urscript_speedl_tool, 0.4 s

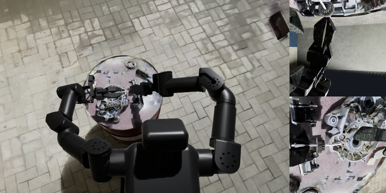R -71 1206 484, -50 83 25, -10 -34 93, 3. L -147 1112 436, 100 1 10, 1 -100 0, 65. Camera 1298, -1 94 34, 100 1 0

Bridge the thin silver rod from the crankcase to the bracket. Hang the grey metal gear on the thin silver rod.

speedl(in_tool([-0.002, -0.001, 0.007, 0.00, 0.01, 0.00]), a=5) # right
rq_move(191) # right
speedl(in_tool([0.000, 0.000, 0.000, 0.00, 0.00, 0.00]), a=5) # left
rq_move(77) # left
